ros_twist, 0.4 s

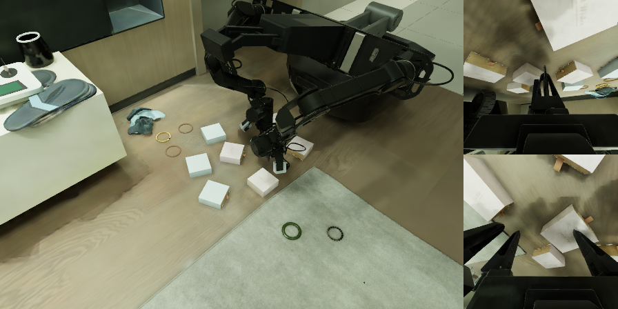R 170 34 73, 12 21 -97, -52 -82 -24, 100. L 227 98 89, -16 -36 -92, 88 -47 3, 0. Camera 862 617 948, -45 -52 -73, -76 65 0

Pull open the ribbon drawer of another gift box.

right_twist: {linear: {x: 0.104, y: 0.194, z: 0.008}, angular: {x: -0.42, y: -0.65, z: 1.09}}
right_gripper: {position: 0.100}
left_twist: {linear: {x: 0.167, y: 0.099, z: -0.038}, angular: {x: -0.22, y: 0.22, z: -0.01}}
left_gripper: {position: 0.000}
